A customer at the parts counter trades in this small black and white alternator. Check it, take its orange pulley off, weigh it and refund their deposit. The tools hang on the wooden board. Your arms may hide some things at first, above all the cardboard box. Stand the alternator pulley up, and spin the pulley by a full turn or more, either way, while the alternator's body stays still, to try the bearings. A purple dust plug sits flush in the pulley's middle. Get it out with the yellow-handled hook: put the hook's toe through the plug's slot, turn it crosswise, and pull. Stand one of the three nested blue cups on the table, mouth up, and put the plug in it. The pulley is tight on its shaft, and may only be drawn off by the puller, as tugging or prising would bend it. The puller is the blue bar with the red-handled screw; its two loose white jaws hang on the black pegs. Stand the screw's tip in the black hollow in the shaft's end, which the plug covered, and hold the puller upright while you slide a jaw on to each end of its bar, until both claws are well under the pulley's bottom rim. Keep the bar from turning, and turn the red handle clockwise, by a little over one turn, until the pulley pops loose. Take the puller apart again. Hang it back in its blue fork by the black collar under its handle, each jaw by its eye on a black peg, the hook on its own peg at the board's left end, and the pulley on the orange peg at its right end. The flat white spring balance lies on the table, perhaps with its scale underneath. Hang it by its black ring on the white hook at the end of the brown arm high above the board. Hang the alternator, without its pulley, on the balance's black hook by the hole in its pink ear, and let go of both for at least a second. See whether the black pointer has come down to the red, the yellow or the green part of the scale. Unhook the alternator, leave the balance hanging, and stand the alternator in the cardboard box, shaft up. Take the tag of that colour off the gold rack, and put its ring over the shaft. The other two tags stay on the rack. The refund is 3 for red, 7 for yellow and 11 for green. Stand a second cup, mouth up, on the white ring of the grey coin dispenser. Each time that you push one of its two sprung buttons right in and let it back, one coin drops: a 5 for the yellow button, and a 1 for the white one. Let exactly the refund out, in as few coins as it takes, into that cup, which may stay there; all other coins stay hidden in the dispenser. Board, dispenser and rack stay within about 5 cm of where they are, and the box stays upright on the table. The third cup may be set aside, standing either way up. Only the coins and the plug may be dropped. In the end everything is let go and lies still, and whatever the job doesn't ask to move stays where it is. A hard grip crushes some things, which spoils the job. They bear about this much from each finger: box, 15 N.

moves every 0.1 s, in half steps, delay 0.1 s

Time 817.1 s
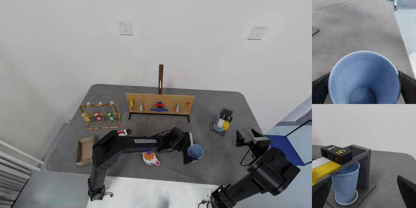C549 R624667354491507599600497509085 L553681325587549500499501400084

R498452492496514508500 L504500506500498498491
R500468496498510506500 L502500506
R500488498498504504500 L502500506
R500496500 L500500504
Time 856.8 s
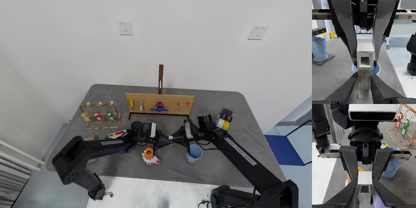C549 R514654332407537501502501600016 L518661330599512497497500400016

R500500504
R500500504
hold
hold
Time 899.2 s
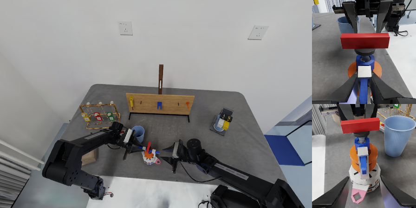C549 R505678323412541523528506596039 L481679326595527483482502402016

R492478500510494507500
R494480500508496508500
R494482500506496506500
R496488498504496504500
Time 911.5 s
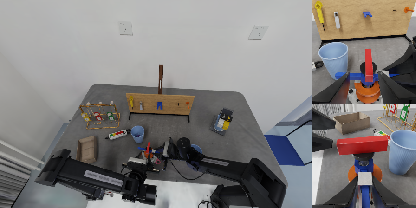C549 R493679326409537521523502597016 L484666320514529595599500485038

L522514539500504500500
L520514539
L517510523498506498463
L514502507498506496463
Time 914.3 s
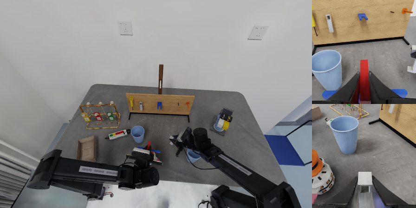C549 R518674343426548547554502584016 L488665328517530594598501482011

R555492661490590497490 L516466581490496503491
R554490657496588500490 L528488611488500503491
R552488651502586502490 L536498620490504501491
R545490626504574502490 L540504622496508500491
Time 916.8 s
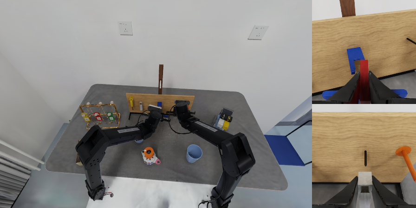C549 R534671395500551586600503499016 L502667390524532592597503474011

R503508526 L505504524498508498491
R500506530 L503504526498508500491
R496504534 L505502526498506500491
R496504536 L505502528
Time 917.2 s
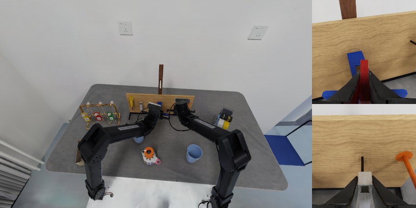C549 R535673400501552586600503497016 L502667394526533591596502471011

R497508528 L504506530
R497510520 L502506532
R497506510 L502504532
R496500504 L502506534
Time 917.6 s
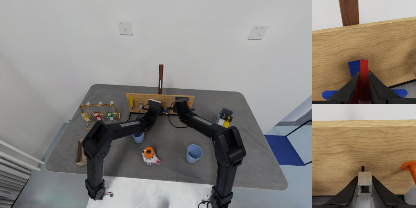C549 R535674405501552585600503497016 L503667400527533591596502471011

R496498502502496498523 L501514520
R496498502502496498523 L500522508
R496500500502498500518 L502516500
R496502500 L502508500
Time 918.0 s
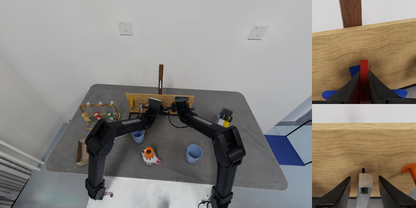C549 R535674406501551586600503498036 L503669404527533590596502471011

R496504498 L500504500500502500529
L502502500500502500529
L500504500500502500522
L500508498
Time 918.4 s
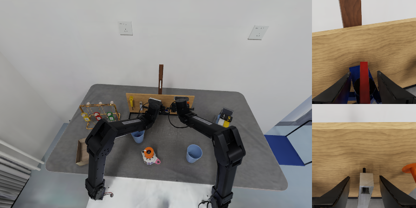C549 R535674406500551586600503498038 L503669404527533591596502471034

L500506498
L500504498
hold
hold
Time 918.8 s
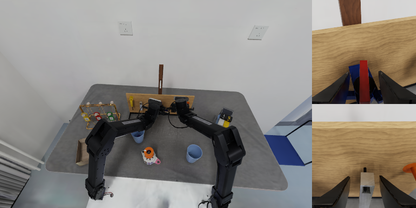C549 R534674405500551586600503498038 L503670404528533590595502470038

hold
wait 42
L488488465
L476474429
R500480468 L442462421492498504527
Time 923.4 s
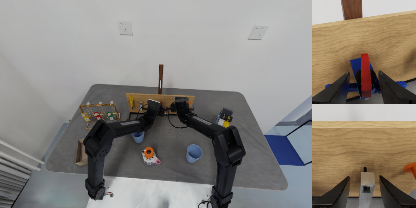C549 R534674405500551586600503498038 L501670400528534590595503469038

R499460434 L404464431483494511527
R477454403490490499535 L361478451469490518515
R456468390478482497535 L344490462459490520500
R431504373456470494521 L340496464451490515500
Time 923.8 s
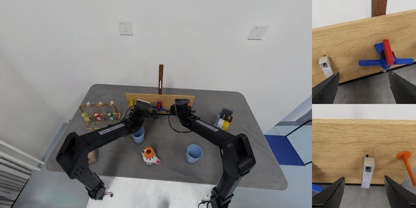C549 R532668393497554584600502502060 L482662388522546586596506473064

R415528364444462493500 L346494462450492511500
R406534359437460489500 L374494465456494504500
R408532357437462487500 L396496467464496502500
R412530356437466483500 L435498475474500499500
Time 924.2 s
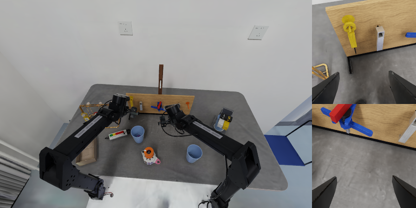C549 R515670370483578561597501525072 L453660384513569571598504479064

R416534354437468479500 L459496482484500499500
R420532356441472475500 L485496491492502498500
R425528360443474473500 L496498496
R440522381451480475500
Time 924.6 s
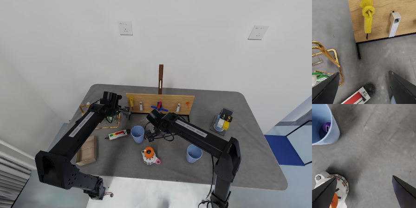C549 R496675345485596525590502544072 L445660381512576564598501479064

R457518400459486476500
R476510431473492481500
R489506452481496487500
R501502476490498493500
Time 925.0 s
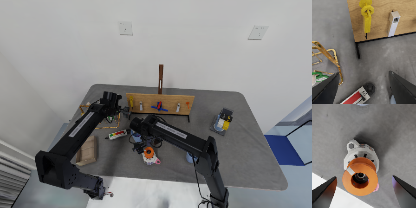C549 R486678330495600503585503553072 L445660381513576564598501479064

R505500490494500496500
R508498494
R506498494
R506500496
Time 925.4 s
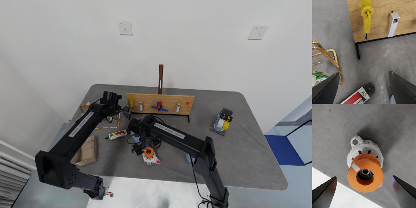C549 R485678328496600500585503553072 L445660381513576564598501479064

R506498496
R506498496
R504500498
hold
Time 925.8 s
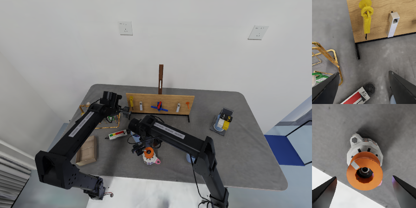C549 R486678328497600499585503553072 L446659381513576564598501479064

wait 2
R502516498
R502534498
R498542500
R494540502
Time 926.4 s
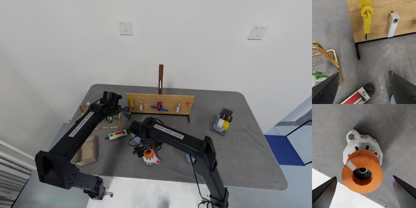C549 R488682327500600498585501553072 L446659381513576564598501479064

R494520502502500504473
R492504504502500502473
R494496504502500502484
R496498504502500502492
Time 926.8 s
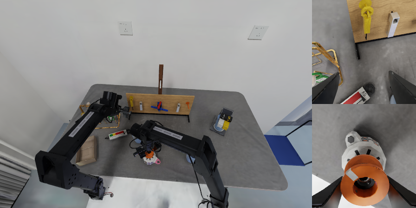C549 R487686327499600498585502553053 L446659381513576564598501479064

R496500502502500502492
R496500502502500502492
R496498502
R496498504
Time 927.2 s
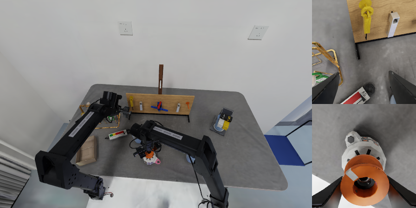C549 R487687327499600498585502553053 L446659381513576564598501479064

R498498504
R496498502
R496498502
R498498504
R498498504
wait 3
R500486500 L493544476485518519500
R500474500 L483588451472538538500
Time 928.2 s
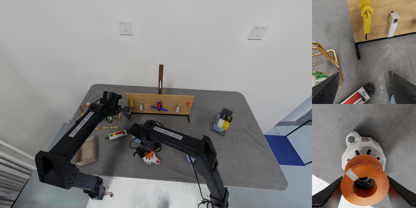C549 R487687327498600498585502553053 L446659381513576564598501479064

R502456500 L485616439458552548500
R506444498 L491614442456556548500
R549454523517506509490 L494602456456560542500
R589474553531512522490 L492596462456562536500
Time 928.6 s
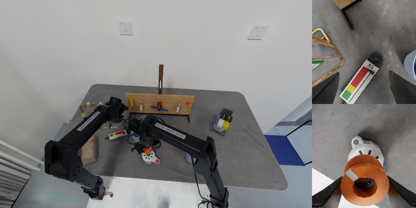C549 R486677329493600503585504552053 L444680370506592539583517447064

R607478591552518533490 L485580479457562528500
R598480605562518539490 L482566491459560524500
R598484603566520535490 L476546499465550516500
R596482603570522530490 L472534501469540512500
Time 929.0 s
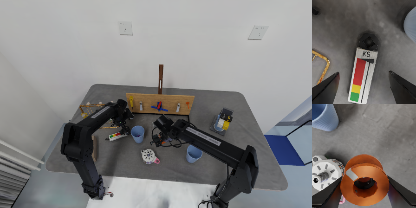C549 R508674343477591535591507542053 L442695367500599513554511417064

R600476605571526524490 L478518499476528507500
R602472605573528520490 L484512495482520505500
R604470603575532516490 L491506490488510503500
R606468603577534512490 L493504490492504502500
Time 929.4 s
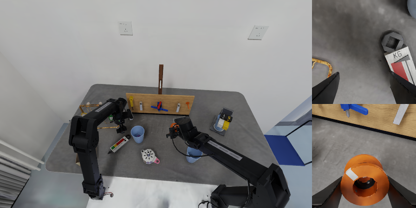C549 R528673361476563574596505526053 L438699369497600502540503408064

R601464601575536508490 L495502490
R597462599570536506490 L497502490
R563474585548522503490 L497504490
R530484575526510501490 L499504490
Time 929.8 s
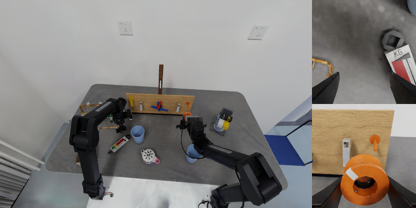C549 R546671377493529595600503506053 L438698369497600501539502408064

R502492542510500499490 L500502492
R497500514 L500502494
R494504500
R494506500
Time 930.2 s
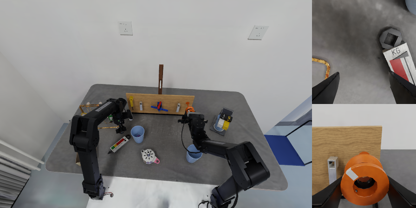C549 R550668386499518598600504500053 L437699368496600499539501408064

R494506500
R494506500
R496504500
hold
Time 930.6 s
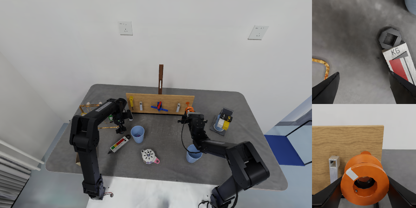C549 R550669386498518598600503501053 L437699368496600499539501408064

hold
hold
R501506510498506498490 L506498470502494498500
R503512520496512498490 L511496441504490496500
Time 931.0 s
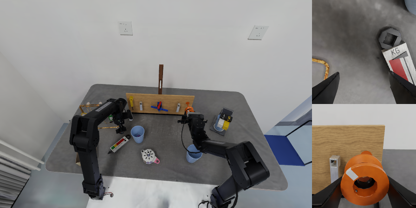C549 R550669386498518598600503502053 L437699367496600499539500408064

R506514530496514498490 L516492429508482494500
R506514534496512498490 L518492431511478489500
R506512538498508498490 L509496439513466485500
R506512540 L497500448515456481500
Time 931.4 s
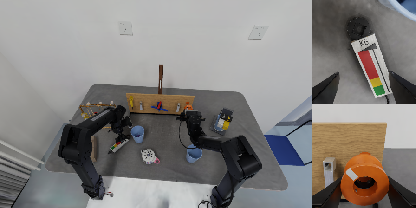C549 R549671392504520598600501496053 L439699352499600501548502412064

R506512542 L487500473515452481500
R504510544 L482498493515454481500
R502512532 L488496503513468485500
R501514522 L494494500509480487500
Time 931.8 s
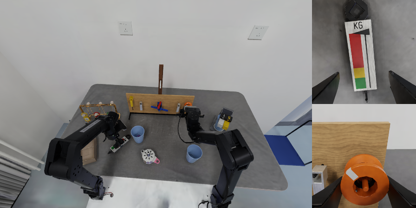C549 R550673399506520598600501494053 L436699346506600508569502427064

R499510510 L502494502506490492500
R500502504 L504494506504496496500
R500502500500500500517 L504494506
R500502500500500500517 L504496506
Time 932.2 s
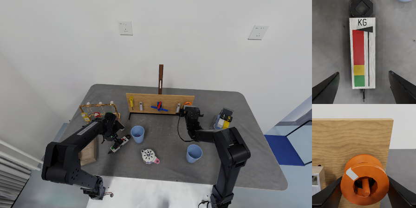C549 R550675402506520598600501494055 L435699345509599511575501433064

R500502500500500500512 L502496506
R500504500 L502496506
R500504500 L502496506
L502496504
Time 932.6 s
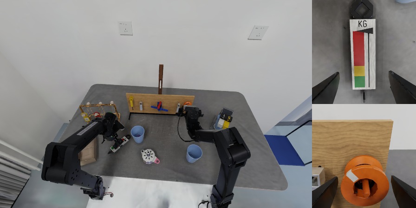C549 R550674402506520598600501494069 L436699346509599512575501433064

hold
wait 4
L502522504502500500494
L504544508500500500494
L504552506
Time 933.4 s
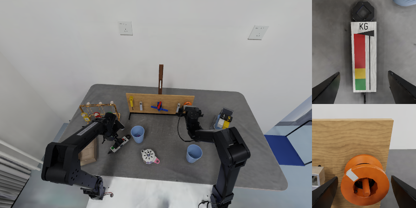C549 R550675402506520598600501494069 L436701347510599513575501434061

L504546506
L504538506
L504536504
L502522502500500500471
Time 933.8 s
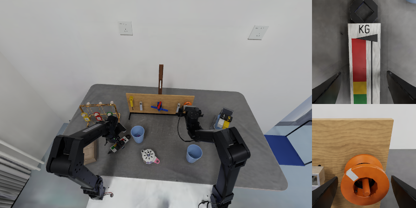C549 R550675402506520598600501494069 L437709348510599512575501434059

L502510500500500500471
L500504500500500500484
L500504498500500500492
L500504498500500500492
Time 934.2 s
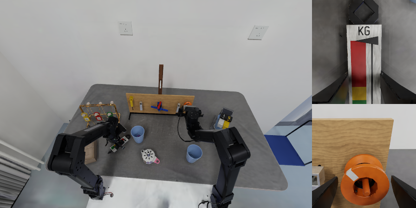C549 R550675402506520598600501494069 L437710348510599513575501434040

L500504498500500500492
L500504498
L500504498
L500504498
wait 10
R496494466 L500466498
R494488432 L500432498
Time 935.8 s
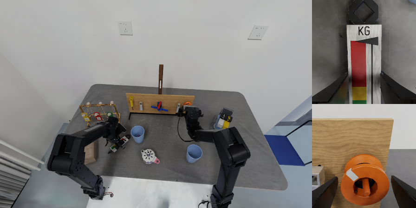C549 R550675402506520598600501494069 L437710348510599513575501434040

R495478412 L502408536516506507490
R501472410502504502500 L504408570535510512490
R547484409500520504500 L522420609557516519490
R585498409498532504500 L539424634575516520490
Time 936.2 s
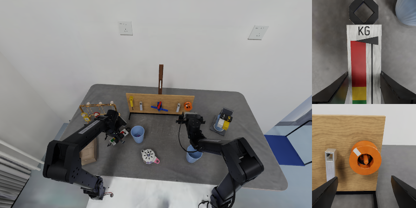C549 R550672385506521598600500494069 L438695356507596527572513432040

R616508412496540504500 L567416635583512512490
R622508414496542504500 L583400624586508505490
R616508418498540504500 L603386595586504493490
R608510422498538502500 L610376572583498486490
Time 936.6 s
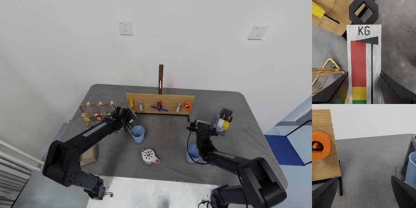C549 R567673370525523594597501474069 L450684376505577563564546438040

R589508437498532502500 L612366542579494476490
R573506448498526502500 L611362522576490468490
R550504463500518502500 L608364492570488456490
R533502474500512502500 L605362472567486446490
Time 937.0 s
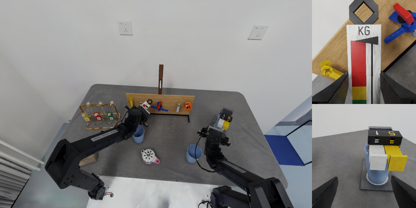C549 R585675357544525586589501454069 L476661384514533593571563467040

R517500487500506502500 L593364445561484435490
R508498494 L580368428554484427490
R502498496 L562382415544484416490
R502496498 L547394409535486406490
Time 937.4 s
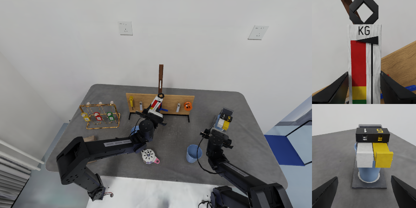C549 R588675355547526584587501451069 L496638373514493599592539490040

R502496498 L522428469520490429490
R502496498 L504460530510494457490
L490486543501494484490
L499496516
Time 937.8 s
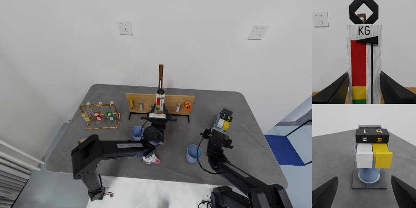C549 R588675355547526584587501451069 L501626370502477597600502498040

L504496500
L504494500
L502494500
L502496500
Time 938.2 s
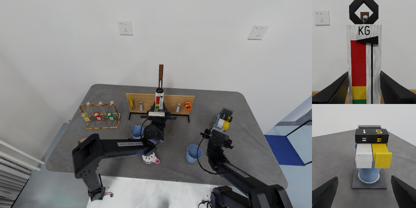C549 R588675355547526584587502451069 L500626371502477597600501498040

hold
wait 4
L503502516500496500490
L504504530500494500490
L502512538
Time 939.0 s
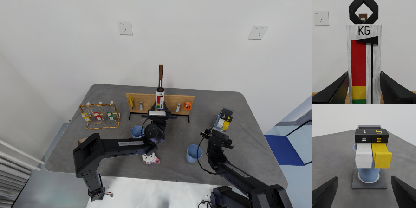C549 R588675355547526584587502451069 L502626372501477597600500499040

L500514538
L502514534
L504516532
L501518522
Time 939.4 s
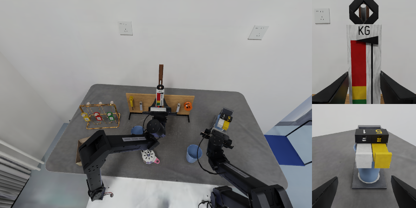C549 R588675355547525584587502451069 L501628379499477597600500501040

L501518512
L500510504
L500506502
L498504500502498500527
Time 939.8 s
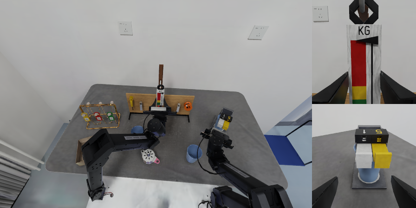C549 R588675355547525584587502451069 L502630381500477597600501500040

L498504500502498500527
L498504500500498500519
L498506502
L498506502
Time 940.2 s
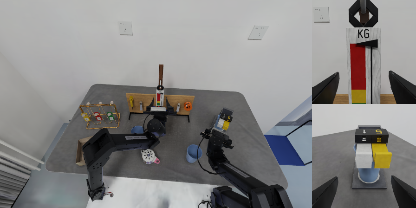C549 R588675355547525584587502451069 L502630381499476597600499501065

L498504500
L498504500
hold
hold
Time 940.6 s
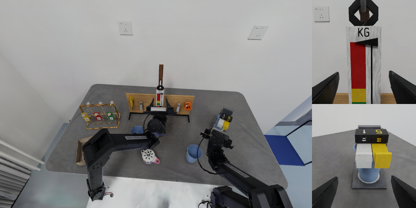C549 R588675355547525584587502451069 L502630381499476597600500501065

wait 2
L500510462
L500518424
L495530402497506522526
L485538401494512544526
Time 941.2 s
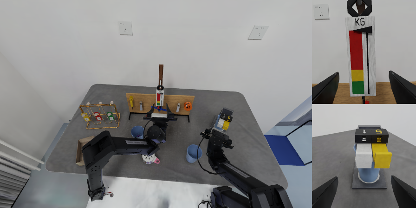C549 R588675355547525584587502451069 L502635372501478598600504500071

L480550417490518569514
L482556429484524581500
L483560437479530587500
L485562437475534589500
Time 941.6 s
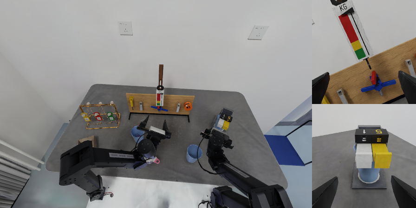C549 R588675355547525584587502451069 L498645356520491598589544486090

L481564439471538588500
L479568441466540586500
L477568443460540582500
L475564443458542578500
